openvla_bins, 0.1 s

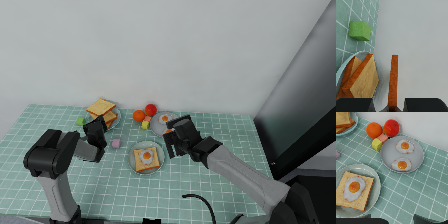R 45 156 755, -30 -3 95, 91 -31 27, 74. L -346 27 917, -46 -56 69, -4 -77 -64, 9. Camera 828, 3 -65 -76

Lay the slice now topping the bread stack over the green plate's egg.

128 128 128 128 128 128 255 128 128 128 128 128 128 24
